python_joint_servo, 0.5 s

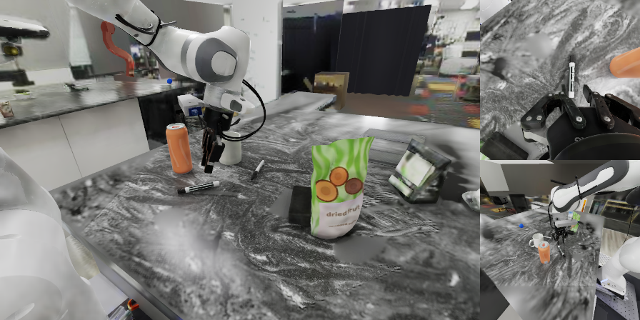R joints -12 -8 21 -130 15 107 31, 411 119 74, -28 15 -95, 49 87 -1, 41. Camera 33 -367 383, 65 62 -44, 67 -74 -5
arm.servo_j([-0.204, -0.139, 0.365, -2.273, 0.256, 1.865, 0.533])
arm.gripper.move(0.041)

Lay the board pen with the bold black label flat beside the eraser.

arm.servo_j([-0.189, -0.055, 0.369, -2.330, 0.242, 2.008, 0.519])
arm.gripper.move(0.042)
